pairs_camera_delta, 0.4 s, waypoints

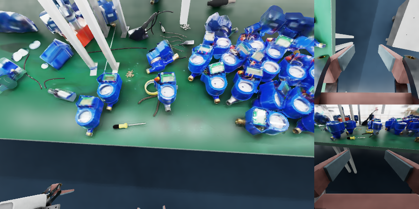R -20 352 499, -5 -71 71, 100 -9 -2, 78. L -280 312 460, 15 37 92, 15 91 -39, 57. Base. Camera 705, -5 -39 -92

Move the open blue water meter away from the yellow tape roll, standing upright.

R: position x=+0 y=+0 z=+0 | L: position x=+0 y=+0 z=+0 rotation rx=+0.0 ry=+0.0 rz=+0.1 grip=-1 | base forward=+19 left=-4 turn_left=+0.0
